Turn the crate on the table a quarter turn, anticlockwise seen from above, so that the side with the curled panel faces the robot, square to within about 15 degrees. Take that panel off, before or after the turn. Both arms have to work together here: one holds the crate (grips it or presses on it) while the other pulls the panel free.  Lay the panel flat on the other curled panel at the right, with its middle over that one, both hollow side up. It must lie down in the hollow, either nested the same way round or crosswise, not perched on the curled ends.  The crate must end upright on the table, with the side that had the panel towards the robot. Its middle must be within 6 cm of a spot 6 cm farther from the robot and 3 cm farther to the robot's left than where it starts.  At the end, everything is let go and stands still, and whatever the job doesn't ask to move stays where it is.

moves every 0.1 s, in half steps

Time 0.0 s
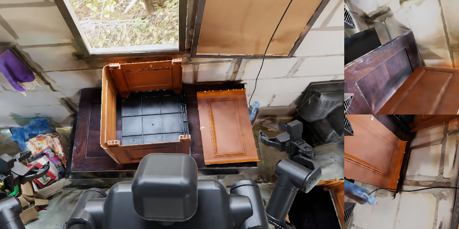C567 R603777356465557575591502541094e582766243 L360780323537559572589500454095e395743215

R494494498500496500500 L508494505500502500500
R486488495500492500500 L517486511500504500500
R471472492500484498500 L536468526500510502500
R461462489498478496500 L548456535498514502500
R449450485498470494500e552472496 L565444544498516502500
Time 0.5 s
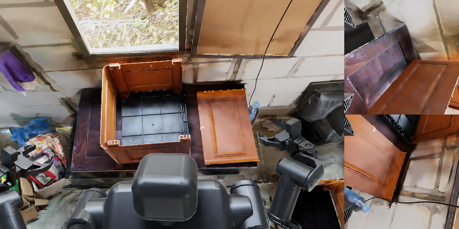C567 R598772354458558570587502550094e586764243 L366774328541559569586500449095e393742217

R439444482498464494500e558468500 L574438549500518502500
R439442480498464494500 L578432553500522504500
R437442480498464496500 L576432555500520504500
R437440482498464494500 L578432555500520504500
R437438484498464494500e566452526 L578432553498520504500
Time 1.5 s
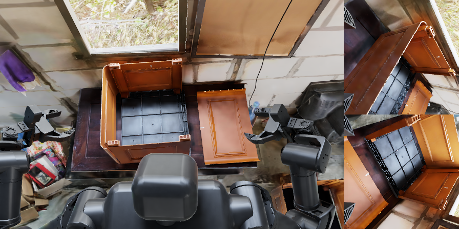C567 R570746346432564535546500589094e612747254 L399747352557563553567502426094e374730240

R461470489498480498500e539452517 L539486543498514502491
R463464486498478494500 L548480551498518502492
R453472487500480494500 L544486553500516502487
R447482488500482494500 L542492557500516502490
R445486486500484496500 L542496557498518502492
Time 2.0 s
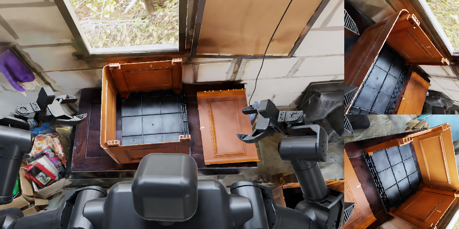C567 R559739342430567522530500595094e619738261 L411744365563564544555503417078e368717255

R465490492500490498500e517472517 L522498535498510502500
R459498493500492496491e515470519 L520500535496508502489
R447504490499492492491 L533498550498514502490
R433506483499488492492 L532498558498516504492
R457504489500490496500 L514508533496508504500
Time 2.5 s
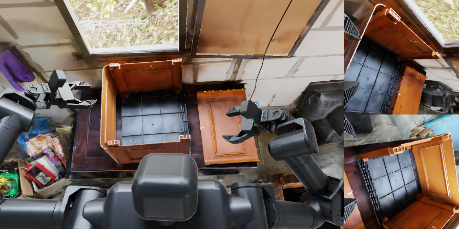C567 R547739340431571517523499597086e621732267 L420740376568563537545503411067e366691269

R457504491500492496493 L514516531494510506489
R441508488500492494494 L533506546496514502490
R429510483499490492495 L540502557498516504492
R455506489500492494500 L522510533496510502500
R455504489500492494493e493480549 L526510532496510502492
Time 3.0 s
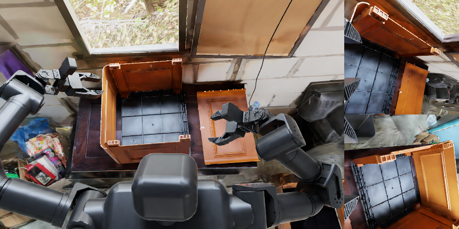C567 R533742337434574512516499599079e619730281 L427742387570567527535502406056e375678288

R441508488500492494494e483484571 L539506545498512502493
R431508487501490492495 L552506553498516502495
R455504491500492496500 L528508530498510500500
R455504489500492496493 L530514526498508502500
R441508488499492492493e483450567 L544516535498510502500
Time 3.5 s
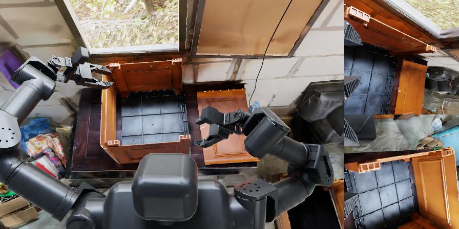C567 R521744335437577508511499599072e614728295 L435743396571568520526501403050e383677301

R431506489499490492495 L561516542500514502500
R460500499502494496500 L534512524500506500500
R462504495500494494493 L534516522498506500500
R443508492499494492493e462460561 L548518531498510500500
R433510489497490492495 L565522536498512502500
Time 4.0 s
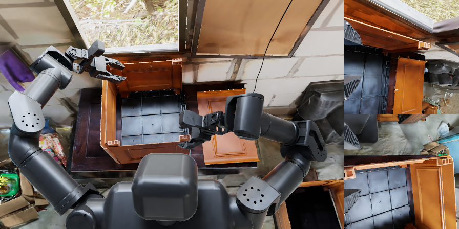C567 R505746332442581503503499600062e605717312 L449746405572569512516501401050e395680314

R460506495500494496500 L538516523498506502500
R457508491500494494493e468470536 L531512520500506500500
R443508490499492492494e453458547 L534512524500506500500
R439510488497492492495 L542516523498508500500
R459508493498496496500 L527512516
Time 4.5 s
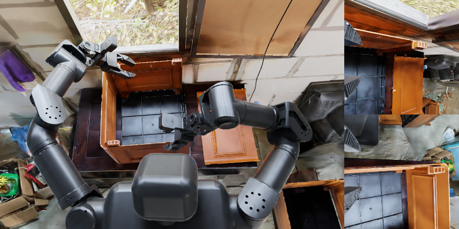C567 R492748329446584499497499600055e593710324 L458749410572569507509500400050e405686323

R468506494498496496495 L515508511
R468506494500496496495e479456517 L511504507500502500500
R470504494500496496500e485448515 L512504505
R482506499502496496500 L510506505
R482504497500496496500 L508504503
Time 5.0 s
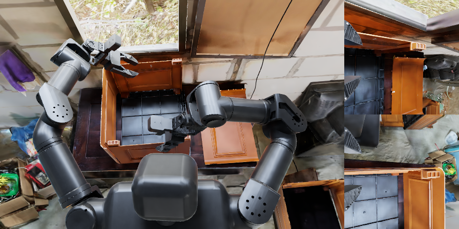C567 R485749328448585497494499600051e588703328 L461750412572569506509500400050e408688325

R484502497e490466507 L506502504
R488502499e500458502 L504502502
R494504500
R494504496
R490502497500498498500
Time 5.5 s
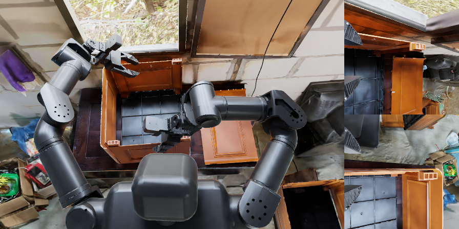C567 R482750327449586497493500600051e586698329 L461750412572569506508500400050e409688325

R490500499e492468503
R492500501e500464500
R500502504
hold
hold
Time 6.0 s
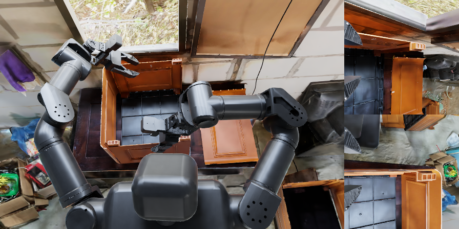C567 R481750327449586496492500600051e585694329 L462751412572569506508500400050e409688325

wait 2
R498510500500500500494
R496520500500500500494
R494542496498500500487
R492556495498500500490
R491562493498498498486e492528505
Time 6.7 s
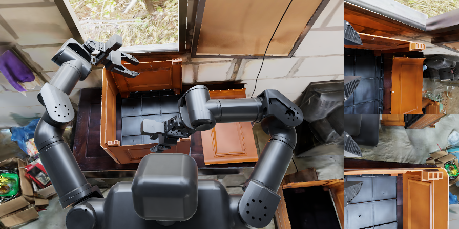C567 R479758328449586497493499600037e585699329 L462751412572569506508500400050e409688325

R487560493498498498490e490526505
R491546493498500498491
R496532494498500500495
R496514500500500500471
R500506498498500500473
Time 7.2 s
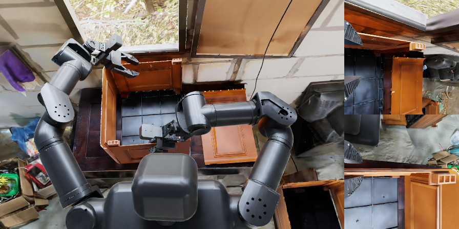C567 R477767327450586496492500600019e583703330 L462751412572569506508500400050e409688325

R500502498500500500482
R500502494
R500502494
R500502494
R499502486
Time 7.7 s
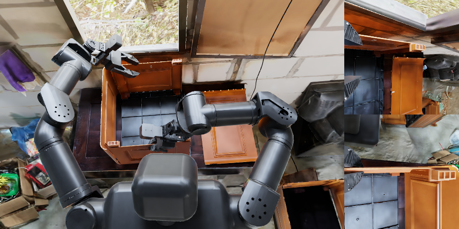C567 R477767328449586497493499600006e583703330 L462751412572569506508500400050e409688325

R499502478
R499502460
R498502446
R498502442
R498502446
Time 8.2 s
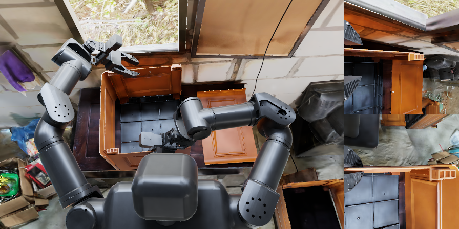C567 R477766320449586498493499600006e583703330 L462751412572569506508500400050e409688325

R499502456
R500502464
R499502478498498500532
R499502486498498500532
R499502492498498498526
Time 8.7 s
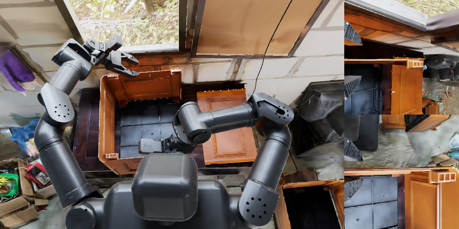C567 R477767314449586497492499600030e582703330 L462751412572569506508500400050e409688325

R500500496498500498510
hold
hold
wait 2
R506486500
R512470499
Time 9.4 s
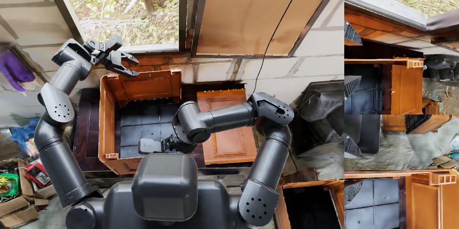C567 R478765313450587495492501600036e582702330 L462751412572569506508500400050e409688325

R520444507
R529424510e529458488
R534416528502500502511
R535418542502500502511
R529434542502502502514
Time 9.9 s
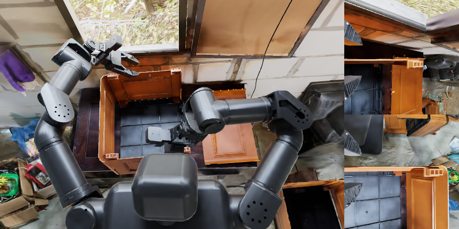C567 R486748318451587495492502600045e589692327 L462751412572569506508500400050e409688325

R520452535504502504509
R509476517502500502505e515478489
R501490508e508482493
hold
hold
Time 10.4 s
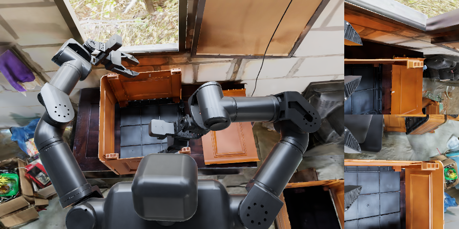C567 R488743321450586496492500600052e592689325 L462751412572569506508500400050e409689325

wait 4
L506510500500502500493
L510520501500502500493
L516540501500500500487
Re506482494 L520552501500498500490
Re508480493 L522558499498500502488
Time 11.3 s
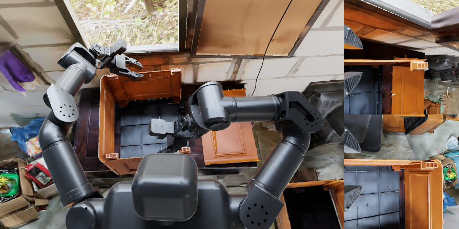C567 R488743322449586496492501600052e592687325 L465759413572569506509500400037e411693327

R504502498 L522556499500500502492
R502502496 L514540501500500500493
L508528497
L504512502500500500469
L500504502500500500470
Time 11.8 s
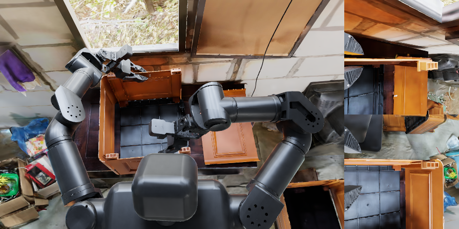C567 R488743322450586496492500600052e593686324 L469767413572569506508500400012e414698328

L498500502502500500481
L498500500502500500495
L500500500500500500495
L498500500500500502495
hold
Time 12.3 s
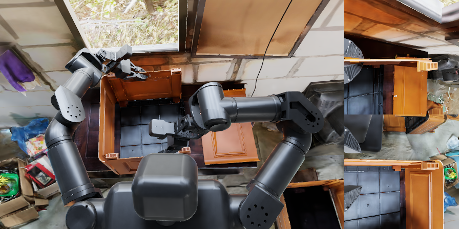C567 R488743322450586496492500600052e593686324 L469767413572569506509500400005e413697328

hold
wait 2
L490500499500496500495
L484500497500492500495
Re504484494 L462500495500482500495
Re504484494 L445500492500474500495
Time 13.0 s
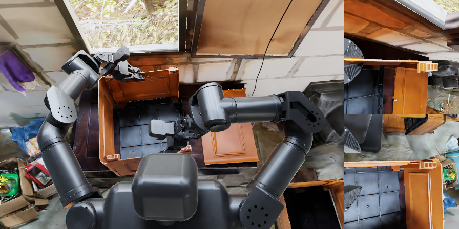C567 R488743321449586495492501600052e593685324 L464767413571569514518501402006e407694325

R502500504 L431500485498468500495
R502500504 L430500479498468500495
L448498479498478498495
L450498477498478498495
L442500476498472498495
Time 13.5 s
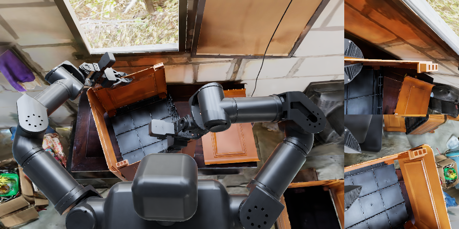C567 R488743321450586496492500600052e593684323 L448767409565569531542501409006e392687313

L446500478498476498495
L448500473498476498495
L442500468498470500495
Re502488496 L448498471498474498495
Re502488496 L454498467498476498495
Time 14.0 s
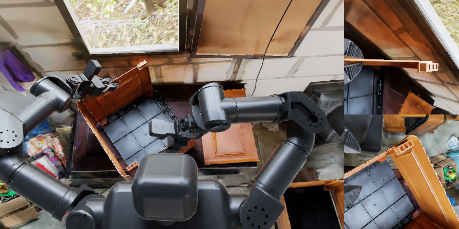C567 R488743321450586495492501600052e594683323 L435767403557569544561501420006e381685301

L449500459498470498495
L462500469498476498495
R500502502500500498500 L468498468500474498495
R502502502500502496500 L461500459500466498495
R508504505501502492500 L461500457498462496495
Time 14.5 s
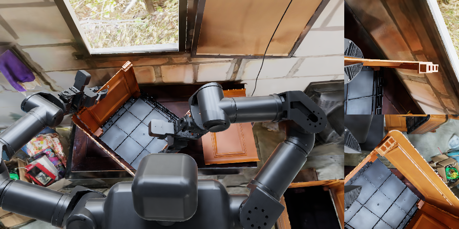C567 R489743322451587496493500600052e592682323 L421767394540569560582502443006e371689284

R513506509501502488500 L471500460498464496495
R515510513501504484500 L477500463498464498494
R517510517501504482500 L478500469500462498494
R517510517501504482500 L480500471500462498494
R517510517501504484500e474460498 L482500473500464498494
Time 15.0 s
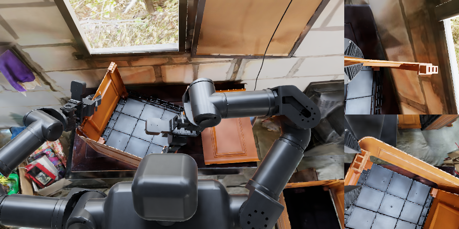C567 R493746325465593498495501600052e587676325 L415767386518569570597501474006e367695273

R511506509499502490500e486464495 L493500484500480498494
R511504511501502490500 L497500486498480498494
R511506511501504488500 L493500484498474498494
R511506509501504488500 L495502484500478498494
R507504508500502494500 L495500492502486498494
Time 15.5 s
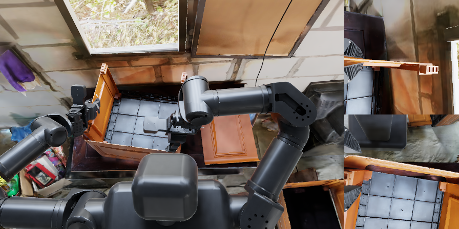C567 R495747327473596499497500600052e582670325 L413767383505570572600501492006e366697271

R504502506500502494500e491474493 L499500492500488498494
R506504506500502494500e487468491 L499500492500486498494
R509504507501502492500 L499500492500484498494
R509504507502502494500 L499502492500486498494
R504502506500500494500 L499502492500488500494
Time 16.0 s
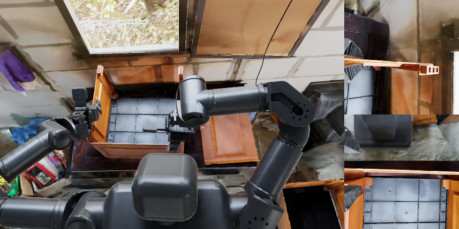C567 R497748328479598499498500600052e580665323 L413767380496570572600501505007e366698271

R504502506 L500498494500490500494
R502502504e493482492
Re495482492
L500496504
L500496504
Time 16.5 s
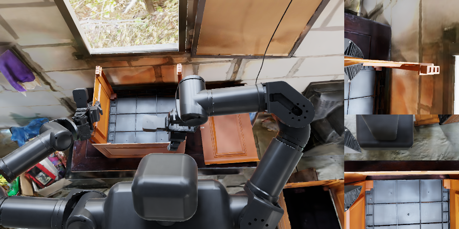C567 R498749329480598499498501600052e579663323 L413767379493570571600501508006e366698271

L500498502
L500496502
L498496504
L498496504
L500496502
L500496502
L498496504
L498496504
L500496502
R500512502502500498500 L500496502
R502524502 L500496504
R504546500504500498487 L498496504
R504564502504498498487 L500496502
R506574496500498498481 L500496502
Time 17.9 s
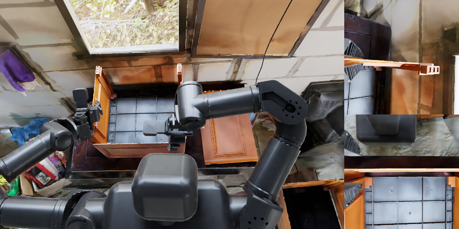C567 R498759330481598503498497600041e577667325 L413767379493570571600501508006e366698272

R504576496498500500488 L498496504
R504548494498500500493 L498496504
R502532494498500498493 L500496502
R498530498500500500495 L500496502
R502522500498500500470 L498496504
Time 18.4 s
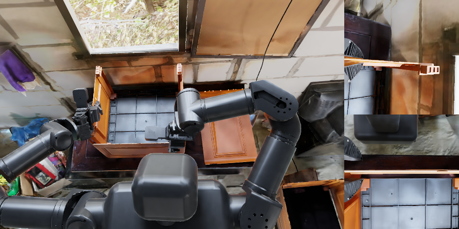C567 R498770330481598503497497600024e577673328 L413767379493570571600501508006e366698272

R502508498498500500472 L498496504
R500500500500500500482 L500496502
L500496502
R502502496 L498496504
R502502496 L498496504
R501500490 L500496502
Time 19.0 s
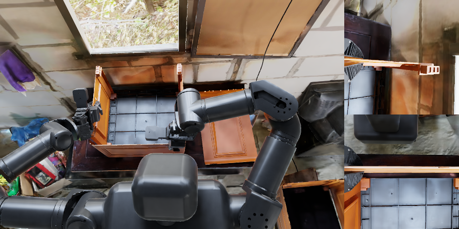C567 R498770330481598503497496600005e577674328 L413767379493570571600501508006e366698272

R501500482 L500496502
R502502470 L500496504
R501500462 L498496504
R501500462 L496496504
R501500462494498498496 L494496504
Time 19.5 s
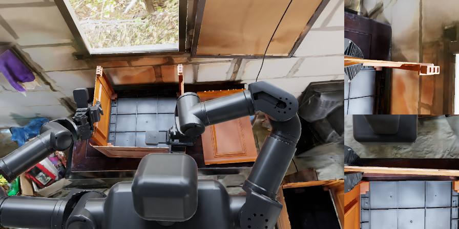C567 R498770326481598504498496600006e577673328 L413767379494570571600501507007e366698272

R502500474 L494496504
R502500476 L494496504
R504498474 L494496504
R504494470 L496498504
R516484471494500500494 L496498504
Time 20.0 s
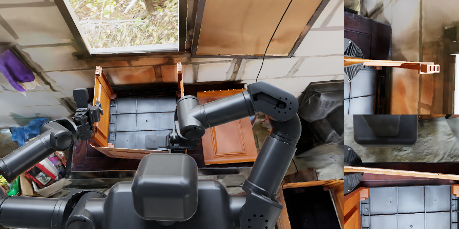C567 R499769321481598503498497600007e577672327 L413767379494570571600500508006e366698271

R528474476494500500494e535498486 L496498504
R527470488496500500495 L498498502
R518472499498500502500
R508482499
R500492502
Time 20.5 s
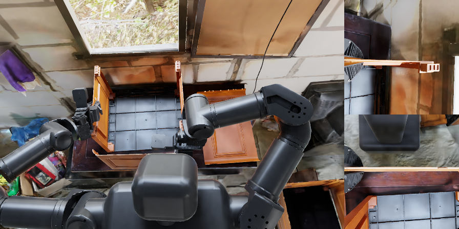C567 R505764318481598499498500600005e583671324 L413767379494570571600501508006e366698271

R496496502
R496496502
R496496502
R496496502
R496496502
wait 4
R510496505 L500498500500500500509
R521492511
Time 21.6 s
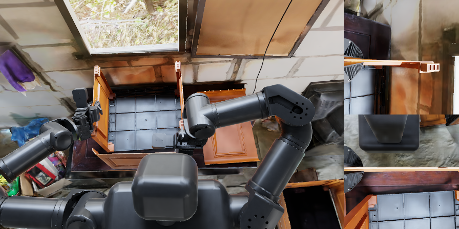C567 R506763319481598499498500600005e585671324 L413767379494570572600501508006e366698271

R540486521 L500500500500500500514
R554482526 L500500500500500500509
R539486519 L502508496498500498506
R541490511 L502510494498500498517
R557488514498500500496 L501510492496500500517
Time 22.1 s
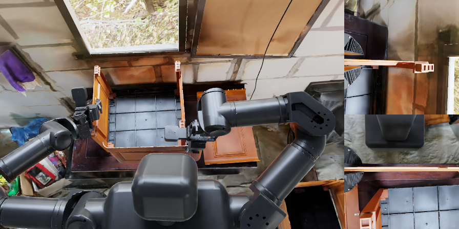C567 R518759325481598500498500600005e598674317 L412765381493568573600500509022e366698271

R565486520 L501512490496500500512
R565492512e564510443 L503504488496502498516
R568496503e566510435 L505496486496502498513
R574498501 L505490486498500498510
R544500499 L505498488
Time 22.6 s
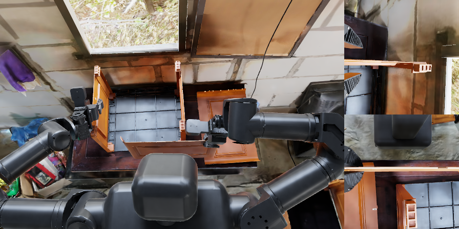C567 R534757329480598500498500600005e614679302 L412763379493568573600500509042e366699269

R544502495 L503488482496502500506
R560502496 L502474476496502500505
R572504497 L504462478
R543504491 L505480484
R544504493 L501474484
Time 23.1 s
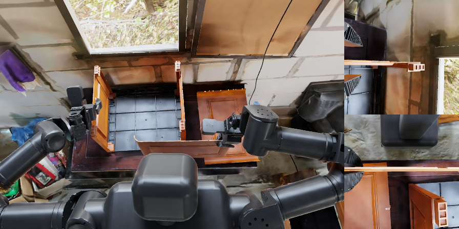C567 R548756329481598500498500600005e623685288 L412755376493568573600501509047e365701265

R560502496 L494462474
R572506495 L492448476
R541508491 L497468484
R540506493 L497478486
R558502496 L493478482
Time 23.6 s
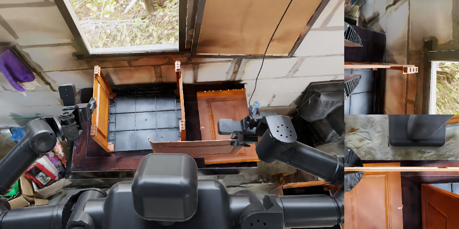C567 R563756329481598500497499600005e629696271 L410745372493568573600501509047e365704260

R570504497 L491470485
R544506495 L493484490
R544506497 L495494492
R560502500 L495498490
R572502501 L493494492
